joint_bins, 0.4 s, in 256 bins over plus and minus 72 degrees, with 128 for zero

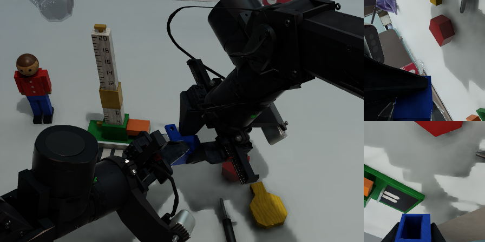R joints 32 117 94 -49 -23 96, 357 -9 91, 0 48 -88, -88 -42 -24, 26. L joints -41 100 34 47 2 113, 340 9 98, 69 -63 -36, -1 48 -88, 30. Camera -31 -29 623, 63 5 -77, 7 -100 0

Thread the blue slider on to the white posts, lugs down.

128 128 128 128 128 127 0 128 128 128 129 128 128 129
